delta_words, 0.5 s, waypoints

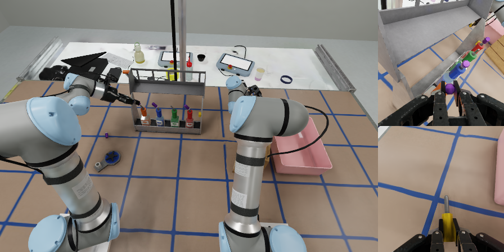R 406 903 852, 55 82 14, 25 0 -97, 18. L -262 733 746, 76 60 24, 55 -40 -74, 16. Camera 949, 1 78 63, 100 -1 0

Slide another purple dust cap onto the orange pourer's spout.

R right 0 tipaway 0 close 18 L right 4 down 8 tipaway 0 close 16
